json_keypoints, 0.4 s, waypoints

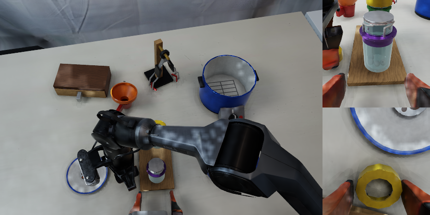R 261 83 18, 0 0 -100, 98 20 0, 50. L 161 16 39, 92 -18 -35, -20 -98 -1, 65. Camera -9 39 743, 50 -11 -86, -21 -98 0
{"right": {"points": [261.4, 82.5, 138.3, 226.9, 75.6, 18.3, 295.7, 89.4, 18.3]}, "left": {"points": [50.8, 37.5, 80.4, 152.9, -26.1, 38.6, 169.6, 57.7, 39.2]}}

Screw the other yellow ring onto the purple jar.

{"right": {"points": [259.4, 77.2, 172.2, 233.5, 75.3, 51.5, 290.0, 86.7, 53.0]}, "left": {"points": [52.9, 37.0, 79.9, 155.0, -26.7, 37.9, 171.7, 57.3, 38.5]}}
